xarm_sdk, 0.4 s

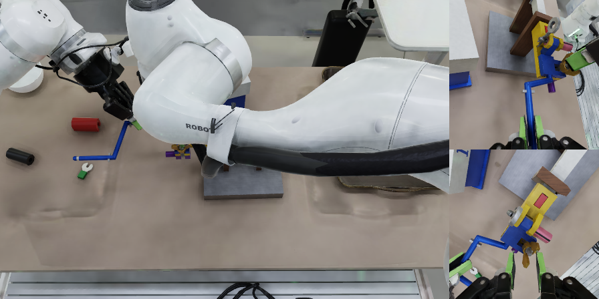R 406 72 201, 1 -1 -100, -79 -61 0, 29. L 475 169 154, -38 -60 -70, -86 -5 51, 10. Camera -13 -7 858, 51 -2 -86, -1 -100 2
right.set_servo_cartesian([405.8, 72.1, 201.2, 179.8, -0.7, -52.2])
right.set_gripper_position(290)
left.set_servo_cartesian([475.0, 169.2, 153.7, 144.2, -29.8, -67.2])
left.set_gripper_position(101)

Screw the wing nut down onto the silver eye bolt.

right.set_servo_cartesian([407.8, 71.9, 202.0, 179.3, -0.7, -4.6])
right.set_gripper_position(292)
left.set_servo_cartesian([475.0, 169.2, 153.8, 144.2, -29.9, -67.2])
left.set_gripper_position(0)
